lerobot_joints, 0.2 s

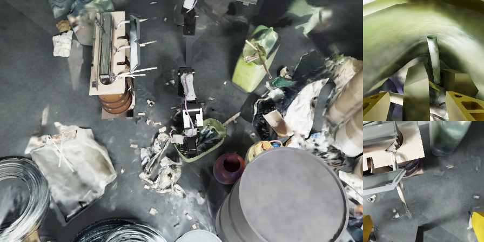R joints -13 77 98 -82 -7 -10, 279 -274 718, 50 0 -87, -1 -100 -1, 94. L joints 100 168 65 10 11 104, -18 502 92, 20 -1 -98, -6 -100 0, 54. Camera -50 1163 1759, 3 -45 -89, -100 -7 0
{"right_j1.pos": -13.1, "right_j2.pos": 77.0, "right_j3.pos": 98.4, "right_j4.pos": -82.4, "right_j5.pos": -6.8, "right_j6.pos": -10.3, "right_grip.pos": 100, "left_j1.pos": 100.2, "left_j2.pos": 167.6, "left_j3.pos": 64.8, "left_j4.pos": 10.0, "left_j5.pos": 11.4, "left_j6.pos": 103.9, "left_grip.pos": 57}

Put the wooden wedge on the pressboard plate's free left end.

{"right_j1.pos": -13.1, "right_j2.pos": 77.0, "right_j3.pos": 98.4, "right_j4.pos": -82.4, "right_j5.pos": -6.8, "right_j6.pos": -10.3, "right_grip.pos": 100, "left_j1.pos": 100.2, "left_j2.pos": 167.7, "left_j3.pos": 64.9, "left_j4.pos": 10.0, "left_j5.pos": 11.8, "left_j6.pos": 104.0, "left_grip.pos": 14}
